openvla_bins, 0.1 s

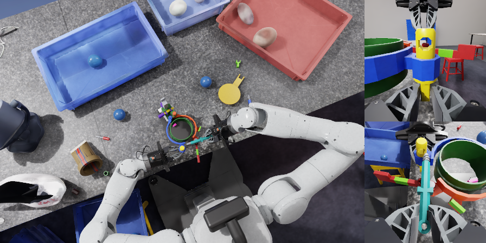R 119 73 1082, -60 36 71, -31 -93 21, 13. L -7 138 1139, 93 -30 22, 34 92 -21, 11. Camera 1257, 0 -24 -97

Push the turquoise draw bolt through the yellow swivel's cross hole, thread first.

128 129 129 128 126 126 0 128 128 128 128 128 128 0
